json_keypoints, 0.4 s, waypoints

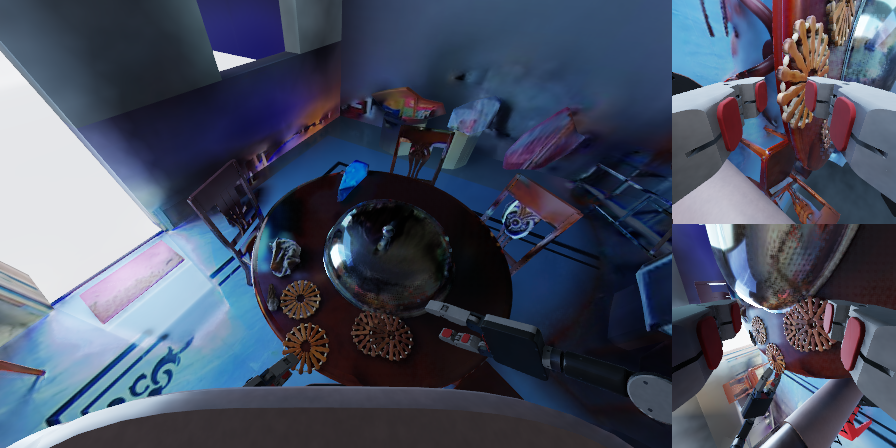R 336 -332 194, 51 57 -64, -45 -46 -77, 106. L 243 154 8, 61 -52 -60, 44 -41 80, 53. Base. Camera 79 -1 950, 66 0 -75, 0 -100 1
{"right": {"points": [275.0, -400.8, 271.0, 364.6, -303.3, 242.3, 308.3, -361.3, 145.7]}, "left": {"points": [169.6, 215.7, 80.2, 258.7, 138.7, 37.0, 226.4, 168.8, -21.3]}, "base": [0.0, 0.0, 0.000]}

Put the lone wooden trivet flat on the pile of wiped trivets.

{"right": {"points": [275.1, -400.8, 270.6, 364.9, -303.2, 242.4, 308.9, -361.2, 145.5]}, "left": {"points": [184.4, 204.1, 70.6, 272.9, 128.2, 24.8, 239.8, 158.4, -32.1]}, "base": [-0.3, 0.2, 0.001]}
